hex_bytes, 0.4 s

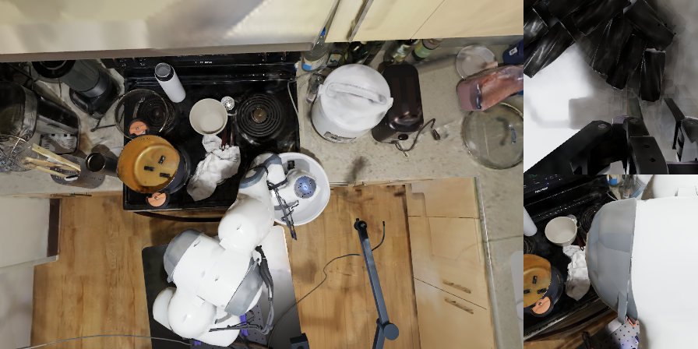R 115 1222 145, -5 97 22, -13 -23 97, 22. Camera 1250, 0 99 12, 100 0 0

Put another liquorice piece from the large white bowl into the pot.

8487FC80E800800800BF2
